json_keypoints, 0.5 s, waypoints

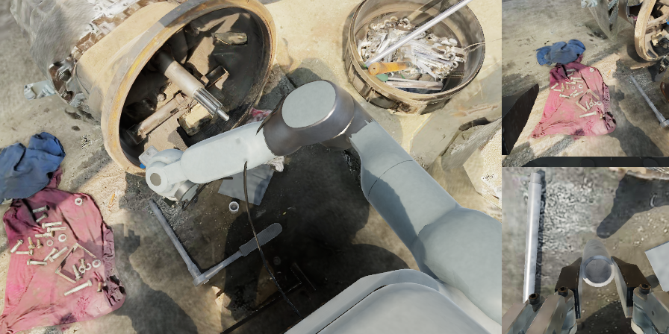R 461 33 104, 3 0 -100, 20 -98 1, 27. L 302 446 541, 74 -32 -59, -39 -92 1, 101. Camera 154 35 1343, 22 -15 -96, -56 -83 0
{"right": {"points": [456.5, 33.0, 224.3, 455.8, 55.9, 104.2, 465.2, 10.1, 104.5]}, "left": {"points": [212.6, 485.2, 611.6, 277.9, 390.5, 541.9, 325.7, 502.1, 540.8]}}

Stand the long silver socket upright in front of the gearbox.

{"right": {"points": [457.3, 34.2, 204.7, 459.5, 44.6, 84.8, 463.4, 25.0, 84.8]}}
